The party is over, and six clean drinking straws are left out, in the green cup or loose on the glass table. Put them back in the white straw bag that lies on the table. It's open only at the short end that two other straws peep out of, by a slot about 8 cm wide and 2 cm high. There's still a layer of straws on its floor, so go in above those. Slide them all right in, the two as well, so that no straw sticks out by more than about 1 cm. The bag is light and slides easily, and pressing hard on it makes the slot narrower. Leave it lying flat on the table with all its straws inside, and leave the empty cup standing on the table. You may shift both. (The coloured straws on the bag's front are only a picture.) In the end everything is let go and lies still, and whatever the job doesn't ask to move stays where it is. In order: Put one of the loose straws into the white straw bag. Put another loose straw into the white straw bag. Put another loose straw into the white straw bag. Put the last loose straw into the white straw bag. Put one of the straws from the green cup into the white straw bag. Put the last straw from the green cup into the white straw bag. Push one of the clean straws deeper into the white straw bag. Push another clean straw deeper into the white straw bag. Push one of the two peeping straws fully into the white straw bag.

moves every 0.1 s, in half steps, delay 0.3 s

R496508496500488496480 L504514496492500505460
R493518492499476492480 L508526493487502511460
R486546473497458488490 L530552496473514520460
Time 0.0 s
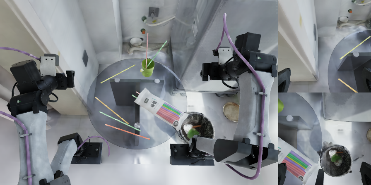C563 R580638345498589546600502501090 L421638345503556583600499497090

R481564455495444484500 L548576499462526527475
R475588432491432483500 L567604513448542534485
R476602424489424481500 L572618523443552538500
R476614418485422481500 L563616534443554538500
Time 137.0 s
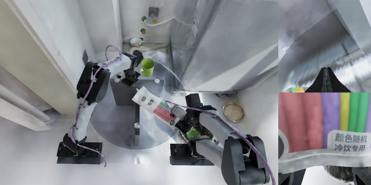C563 R562711311490599510563499578070 L494711368509599495558499581000

L538510473500494498500
L548510464
L545512463500498500500
L538512467498500500500
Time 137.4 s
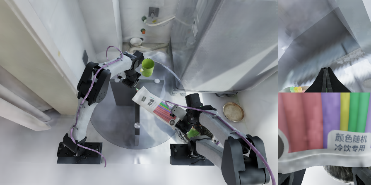C563 R562711311490599510563499578070 L495711368509599495557499582000

L522510476
L511510487
L494506494498498500500
L482502499496502502500
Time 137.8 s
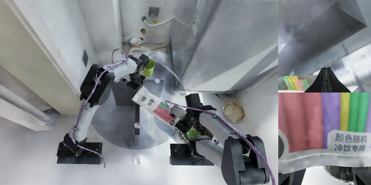C563 R562711311490599510563499578070 L501711363509599495558499581000

L460490505494504502500
L441480512492504505500
L435460519494500502500
L443440522
L467438520504500498500
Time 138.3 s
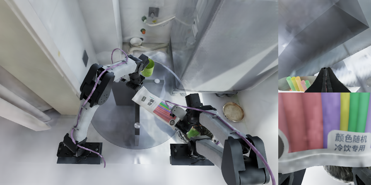C563 R562711311490599510563499578070 L500711363508599494559500581000

L487440519508500495500
L499452510510500493500
L502456506508500495500
L504460504508500495500
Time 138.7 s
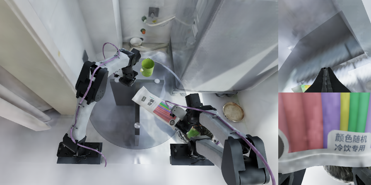C563 R562711311490599510563499578070 L490708368507599491557504582000

L504464504508500495500
L504464504508500495500
L504464504508500495500
L502470504506500496500
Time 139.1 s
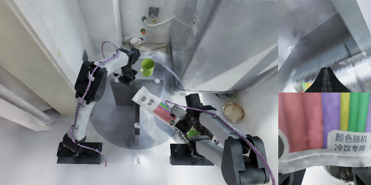C563 R562711311490599510563499578070 L489707369507599491557503582000

L502482500
hold
L500506496
L500508496
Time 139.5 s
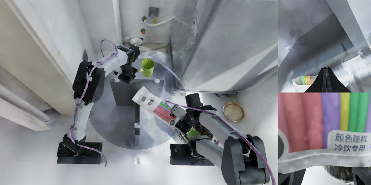C563 R562711311490599510563499578070 L490702370509599495557499582000

L500508498
L500506498
L498506498
L498506498
L498506498
L498506498
L498506498
L498506498
L498506498
L498506498
L500506500
L500504500
hold
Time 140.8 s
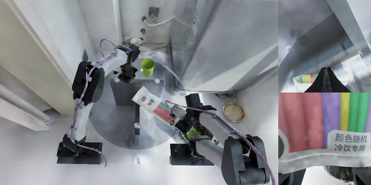C563 R562711311490599510563499578070 L489702369509599495557499582000

hold
R508496473490496501500 L495496492496500502540
R518494445480494499500 L491488485494500504540
R520464440480496499500 L491468487494500504525
R518436447482498499500 L495450490
R511428483496498500500 L504444506504500498500
R507440510506500502500 L511446517508500495500
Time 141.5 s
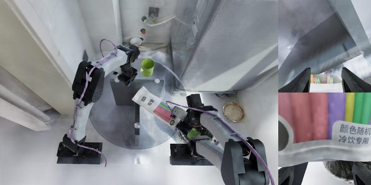C563 R563710308490599508562500578070 L489702368508599493557502582039

R504472502 L509460513508500495500
R501492492 L507468510508500495500
R501500486492500501500 L504478504
R501500488492500501500 L502478504
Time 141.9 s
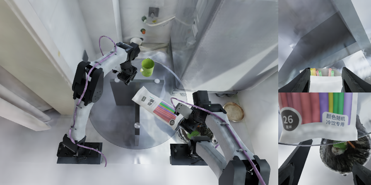C563 R565699310490599513562496578070 L489697368508599492557502582039

R501500490494500500500 L502478504
R501500492 L502478504
R502500494 L502478504
R500500496 L502480504
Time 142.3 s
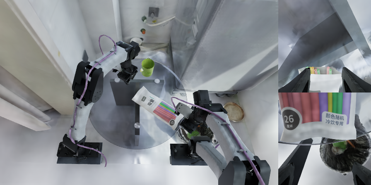C563 R565699310490599512562497578070 L489696369508599493557501582039

L502482504
L502488502
hold
hold
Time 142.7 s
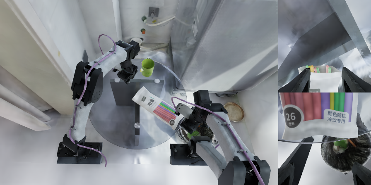C563 R565698309490599511563498578070 L489694369509599494557500582039

hold
hold
hold
hold
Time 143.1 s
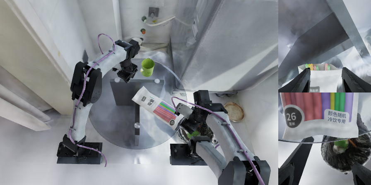C563 R565698309490599511563498578070 L489693369509599495557499582039

hold
hold
hold
hold
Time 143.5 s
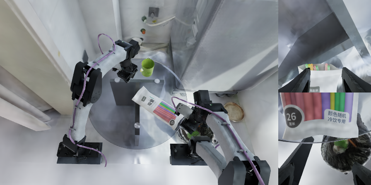C563 R565698309490599511563498578070 L489693369509599495557499582039

hold
hold
hold
hold
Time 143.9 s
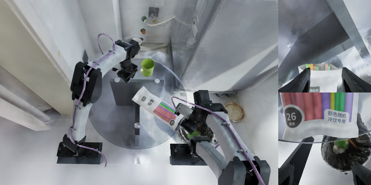C563 R565698309490599511563498578070 L489693369509599495557499582039

done
